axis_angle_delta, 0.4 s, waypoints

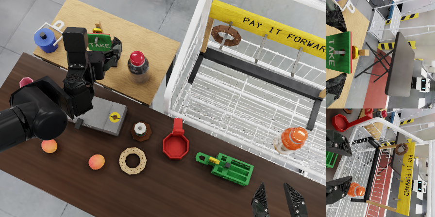R 337 -101 231, 83 32 -45, 36 -93 0, 45. L 560 441 108, 81 29 -50, 34 -94 -1, 84. Camera 190 89 985, 27 12 -96, 40 -92 0

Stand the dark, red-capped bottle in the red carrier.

right position: 0.0 0.0 0.0; gripper: 4.4
left position: -4.0 -2.1 2.1; rotation: 0.26 -0.93 0.24 2.8; gripper: 8.4
